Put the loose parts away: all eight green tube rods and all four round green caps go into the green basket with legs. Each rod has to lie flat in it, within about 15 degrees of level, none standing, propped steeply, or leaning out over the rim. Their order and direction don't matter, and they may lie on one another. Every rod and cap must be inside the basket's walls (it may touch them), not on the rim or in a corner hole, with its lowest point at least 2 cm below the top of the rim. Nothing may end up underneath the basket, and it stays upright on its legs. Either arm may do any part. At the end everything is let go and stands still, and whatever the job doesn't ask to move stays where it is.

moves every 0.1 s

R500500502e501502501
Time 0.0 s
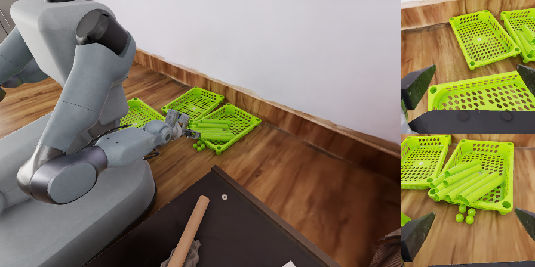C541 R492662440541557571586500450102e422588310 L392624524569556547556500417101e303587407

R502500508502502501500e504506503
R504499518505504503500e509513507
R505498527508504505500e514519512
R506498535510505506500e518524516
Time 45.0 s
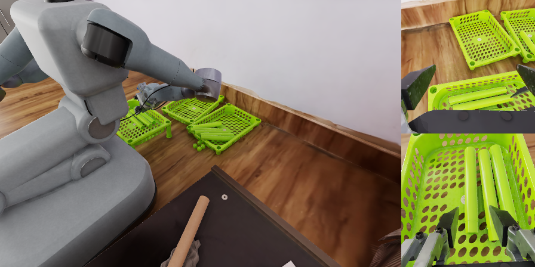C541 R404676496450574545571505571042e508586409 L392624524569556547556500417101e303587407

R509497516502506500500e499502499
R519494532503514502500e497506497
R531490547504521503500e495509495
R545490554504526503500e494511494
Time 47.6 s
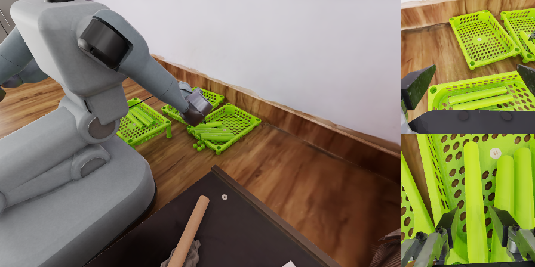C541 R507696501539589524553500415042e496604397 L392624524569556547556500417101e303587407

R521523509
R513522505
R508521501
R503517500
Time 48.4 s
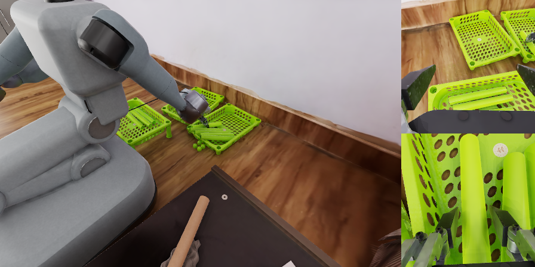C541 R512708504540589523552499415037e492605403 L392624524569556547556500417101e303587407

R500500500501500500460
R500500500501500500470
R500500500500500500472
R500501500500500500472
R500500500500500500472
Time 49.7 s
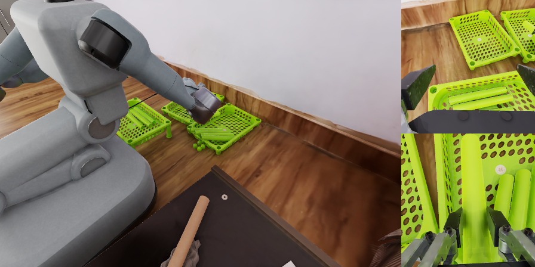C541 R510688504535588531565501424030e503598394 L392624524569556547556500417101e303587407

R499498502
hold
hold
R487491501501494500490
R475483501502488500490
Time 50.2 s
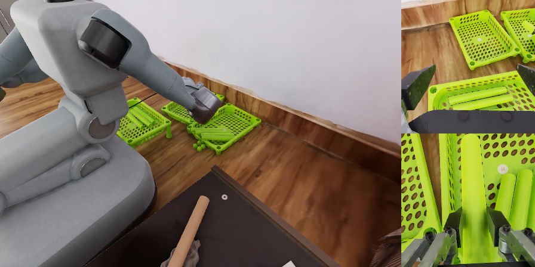C541 R507686504533588534569502427030e504598393 L392624524569556547556500417101e303587407

R467481501503486501490
R465483501503486501490
R464487501503486500490
R462490500503486500490
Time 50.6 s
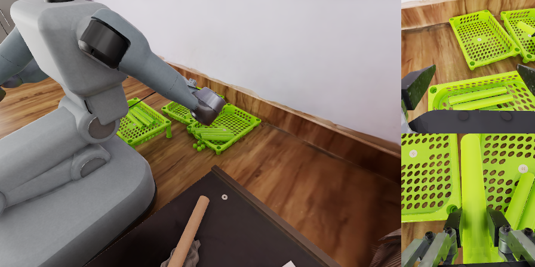C541 R493680504526587543581504442030e507596389 L392624524569556547556500417101e303587407

R461493499503486501490
R461495498502486501490
R462497497502486500490
R462497498502486500490
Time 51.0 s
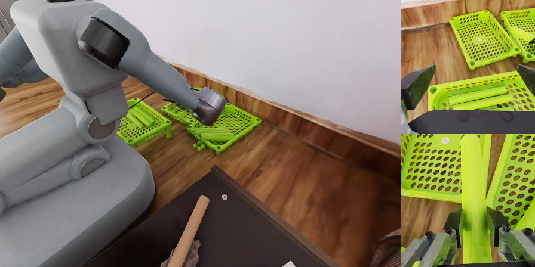C541 R478678504516585550591506460030e508595387 L392624524569556547556500417101e303587407

R462499498502486501490
R462499498503486501490
R464499498502486500490e507491507
R463499498502486500490e507490510
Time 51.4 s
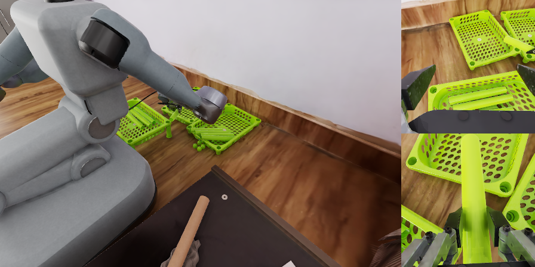C541 R463678503505584555597508479030e509594388 L392624524569556547556500417101e303587407

R463498500503486500490
R462499499502486501490
R462500498502488501490
R463499500502490500490
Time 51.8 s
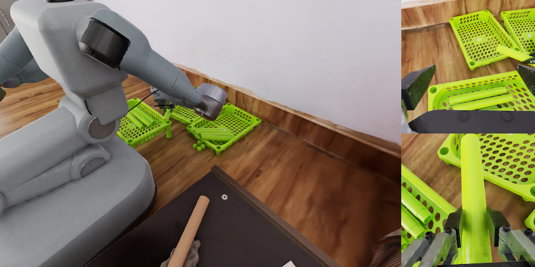C541 R448677503495582558600508497029e509593392 L392624524569556547556500417101e303587407

R461500498501490500490e498498518
R461500498501490500490e498496519
R463499499502491500490
R462499499502491501490
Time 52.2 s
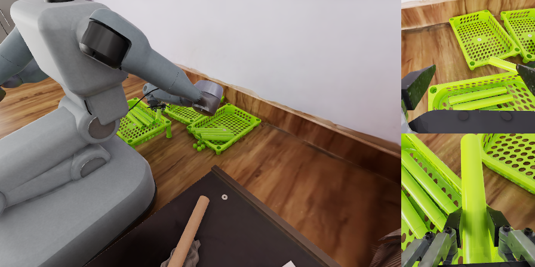C541 R433677502487580558599508510029e507593399 L392624524569556547556500417101e303587407

R462499498502489501490
R463500498502487500490e498494520
R464501498502486500490e498491523
R465500500503486500490
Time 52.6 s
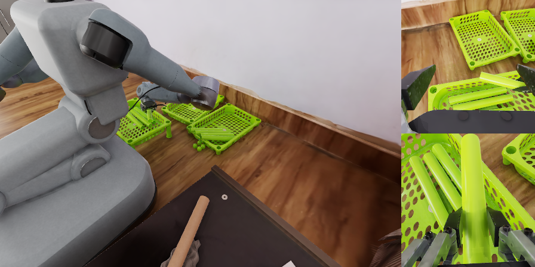C541 R417677502476578557595508529029e505592406 L392624524569556547556500417101e303587407

R466501499502487500490
R465502499502487500490
R465502499502486500490
R466504498502486500490e491494524
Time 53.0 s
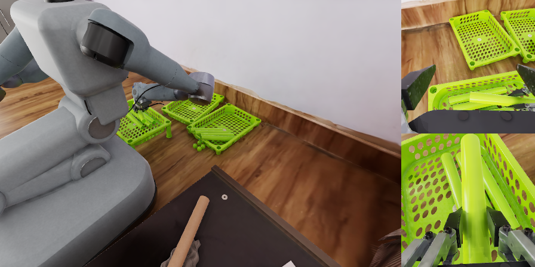C541 R403677501465577554589508545029e502591413 L392624524569556547556500417101e303587407

R467505499502487500490
R467507500503487499490
R468511500503487500490
R469515499502486500490
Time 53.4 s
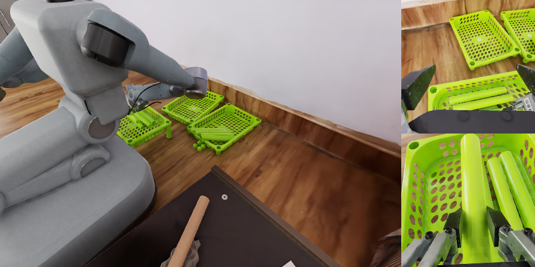C541 R386680500453574548576506564029e496590422 L392624524569556547556500417101e303587407

R481525500501490499490
R489531501501494499490e483514502
R497536500e484520492
R499535499
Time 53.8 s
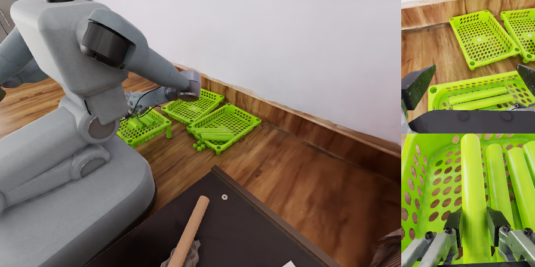C541 R382692500450574545571504571029e489595424 L392624524569556547556500417101e303587407

R501528502
R501524500
R500517498e492514489
R500512498e494514487
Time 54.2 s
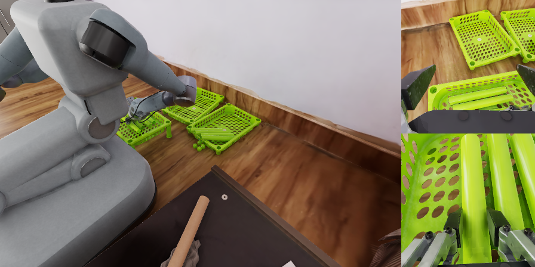C541 R382700500450574545570504571029e485599422 L392624524569556547556500417101e303587407

R500506499499501501514
R502502501500500501509
R501501500500500500507
hold
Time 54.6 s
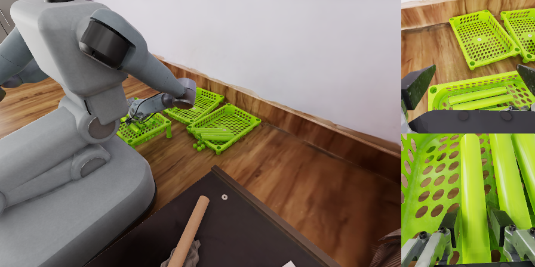C541 R382701500450574545571505571038e485601421 L392624524569556547556500417101e303587407

hold
hold
hold
R503491498
R506481495
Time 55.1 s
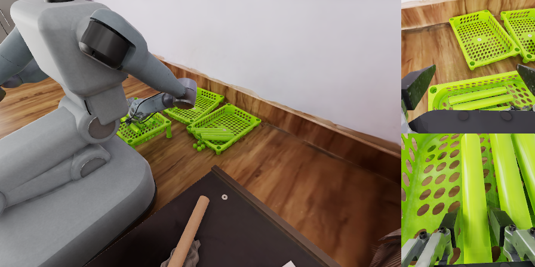C541 R382700499450574545571505570038e485600420 L392624524569556547556500417101e303587407

R506464498
R505451500e522488493
R505444501501499501505e524485493
R508444500501500501505
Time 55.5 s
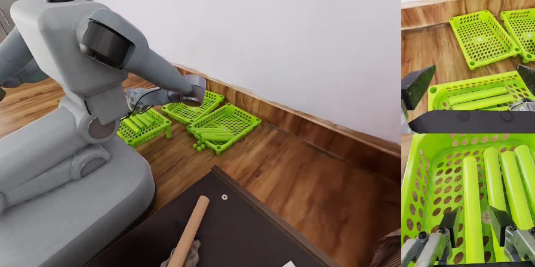C541 R386684498451575544571505570039e494596418 L392624524569556547556500417101e303587407

R505465501
R499486501
R499499498
hold
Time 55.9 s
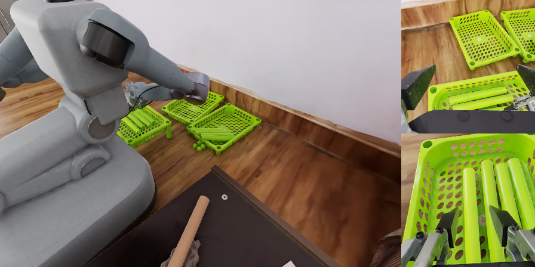C541 R387676498451574545571504570042e498593416 L392624524569556547556500417101e303587407

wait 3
R515502499498507499500
R528502498497514498500
R532501497497517498500
R529500497496517499500e507500488
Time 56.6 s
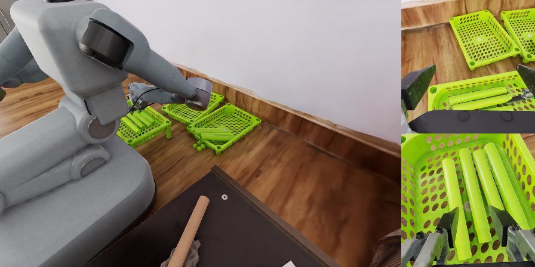C541 R398677497463578550584505554042e499596409 L392624524569556547556500417101e303587407

R530500497496518499500e508496493
R534499500498517497500
R532500498497517498500
R531500497496517499500e504500492
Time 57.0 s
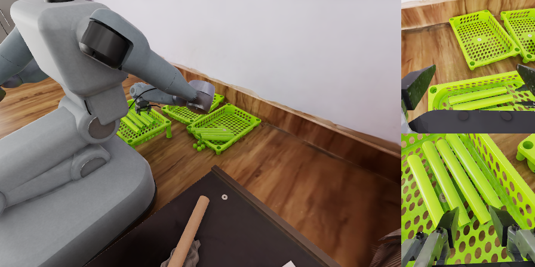C541 R411678497477581554594504534042e501596405 L392624524569556547556500417101e303587407

R531500498497517499500e504497497
R534500500497517497500
R533501498496517498500
R532500499497518498500
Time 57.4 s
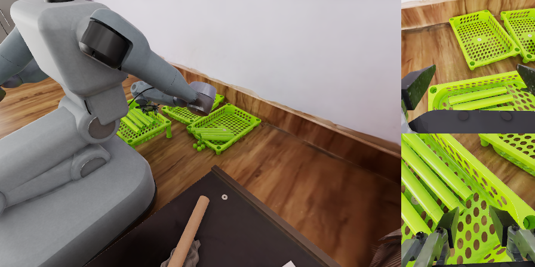C541 R427679495496585552600501506042e502597403 L392624524569556547556500417101e303587407

R533501499497518498500e500501498
R532502499497517498500e500500500
R535501501497517497500
R535502500497518498500
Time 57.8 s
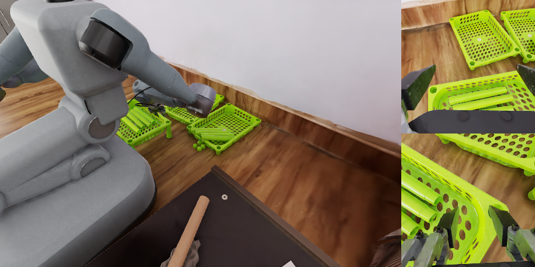C541 R441680494512588546598497480042e501598401 L392624524569556547556500417101e303587407

R533503499497518498500
R533503498496518498500
R533504499496518498500
R534504500497518498500
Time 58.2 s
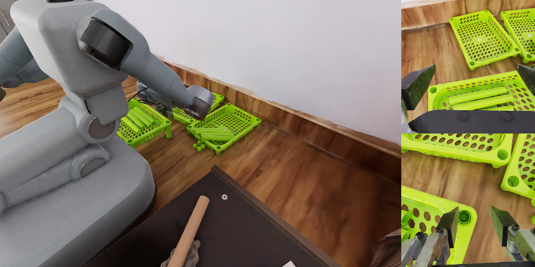C541 R455681493525590536590492456042e499600401 L392624524569556547556500417101e303587407

R534505499497518498500
R534505498496519498500
R534505499496519497500e498497512
R535505499497518497500e501494514
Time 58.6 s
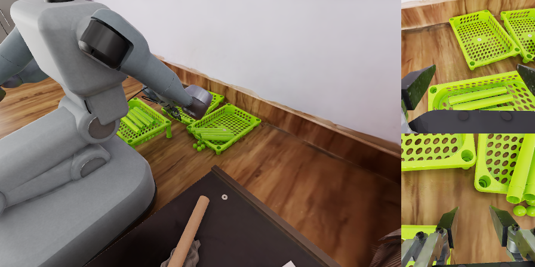C541 R468684491536590523575487435042e497601404 L392624524569556547556500417101e303587407

R537505500497517497500
R537506499496518497500
R522503501498511498500
R519503501499510498500e504490513
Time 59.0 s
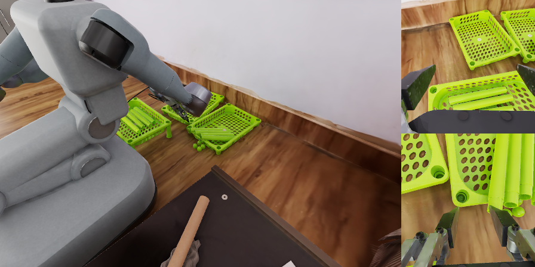C541 R480686490542590511560481422042e497599407 L392624524569556547556500417101e303587407

R520504499498512499500e507485518
R525502502498511497500
R516501502499506498500
R511502500499505499500
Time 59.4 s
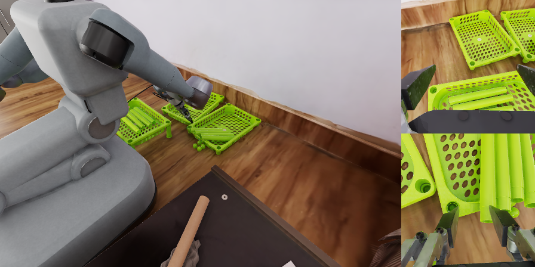C541 R486687490544590503550478416042e498595413 L392624524569556547556500417101e303587407

R511502500499506499500e504489511
R512501501499505498500e505487513
R511500503500504498500
R509501501500504499500
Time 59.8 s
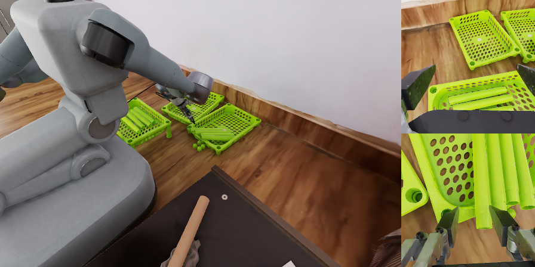C541 R490688489546589498543476413042e499592416 L392624524569556547556500417101e303587407

R508502501500504499500
R508501502500504499500e504487513
R507500502500504500500e505483515
R508498504
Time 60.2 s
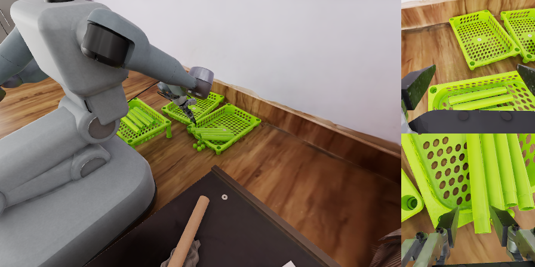C541 R493689489546589495539475411042e500588419 L392624524569556547556500417101e303587407

R504499502
hold
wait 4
R509509500
R518518498500499500500
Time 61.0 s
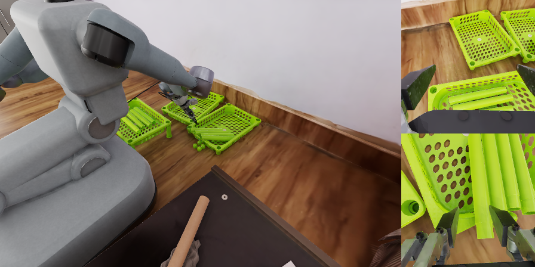C541 R495691490546589497539477411042e501588419 L392624524569556547556500417101e303587407

R522523494
R520524493e501498501
R512523495e499498504
R509519497
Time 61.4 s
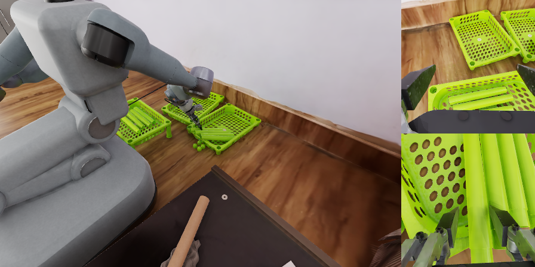C541 R501699488546589496540476411042e501588419 L392624524569556547556500417101e303587407

R502515497
R499514495
R499508497
R500503498
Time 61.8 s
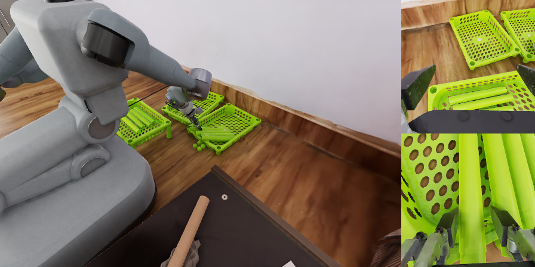C541 R502704487546589496539476411042e499590419 L392624524569556547556500417101e303587407

R500501499499499500460
R499501499500499500460
R500501500500500500470
R500501500500500500473
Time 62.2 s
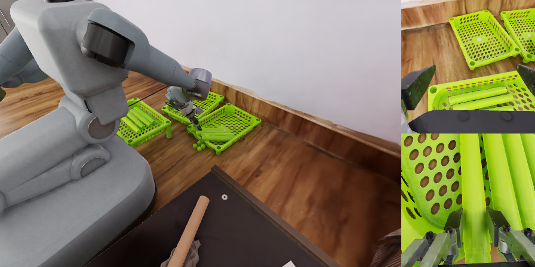C541 R502704487546589496540475412029e499590419 L392624524569556547556500417101e303587407

R500501499500500500473
R499501500500500500473
R499489500
R499476499
R499466502501496501490
R498463504502492502490e526473494
